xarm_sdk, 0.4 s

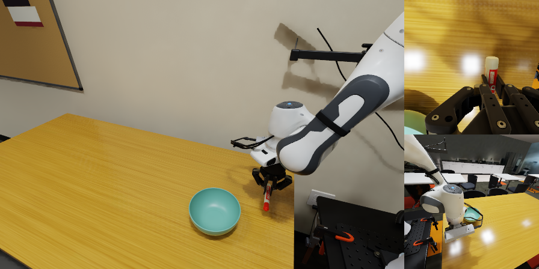R 395 -160 50, 0 0 -100, -100 -1 0, 18. Camera 448 391 612, 29 -79 -53, -94 -34 0
arm.set_servo_cartesian([395.1, -159.9, 50.4, 179.8, 0.1, -89.6])
arm.set_gripper_position(175)

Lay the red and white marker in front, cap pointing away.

arm.set_servo_cartesian([394.0, -159.3, 52.5, 179.8, 0.2, -89.7])
arm.set_gripper_position(3)
